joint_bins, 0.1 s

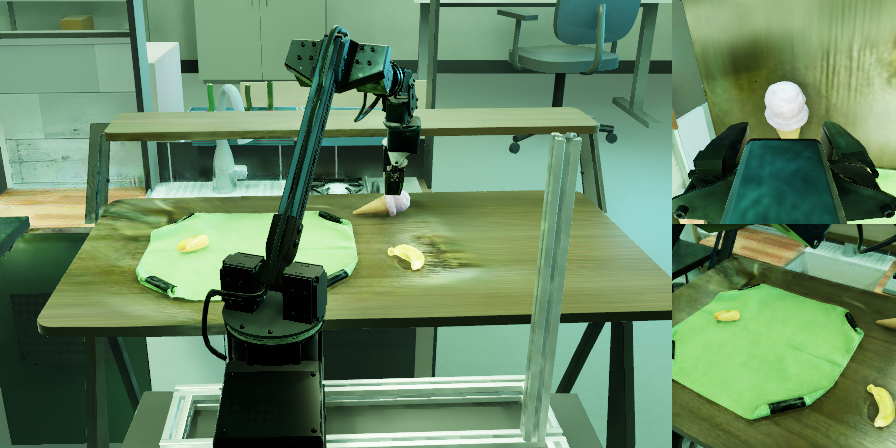R joints -21 43 -29 6 62 69, 460 -161 67, 27 -1 -96, -96 4 -27, 55. Camera -663 -38 445, 93 -3 -38, -3 -100 0

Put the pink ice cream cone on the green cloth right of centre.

129 133 124 128 127 129 254
